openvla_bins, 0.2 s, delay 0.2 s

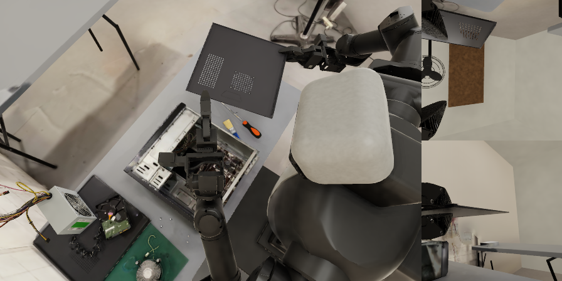R 287 -359 936, -99 -9 -14, -17 39 90, 4. L -16 -128 681, -4 -94 35, 0 -35 -94, 92. Camera 985, 0 -35 -93

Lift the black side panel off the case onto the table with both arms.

179 157 158 127 157 160 0 128 128 128 128 128 128 255
